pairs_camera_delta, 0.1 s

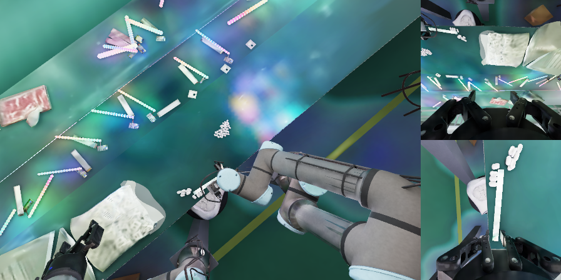R 68 167 1024, 2 10 99, -60 -79 9, 32. L -360 259 597, -31 -27 91, -78 62 -9, 88. Camera 1059, 0 -12 -99

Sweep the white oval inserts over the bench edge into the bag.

R: position x=-1 y=-3 z=-2 rotation rx=-0.7 ry=-0.6 rz=+2.7 grip=+8
